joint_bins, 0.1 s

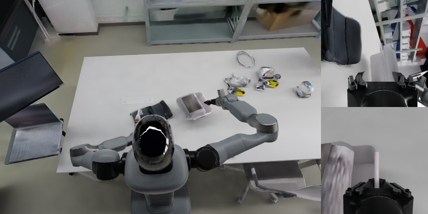R joints -148 -21 78 82 97 -23 -14, 561 -419 104, 51 30 -81, 27 -95 -18, 12. L joints 43 -44 46 -106 -123 -16 7, 425 -79 128, 62 -77 -18, 0 -24 97, 70. Camera -196 -16 1339, 51 -2 -86, -6 -100 -1

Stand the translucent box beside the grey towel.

123 118 128 117 123 134 113 0 131 123 127 134 127 128 137 175
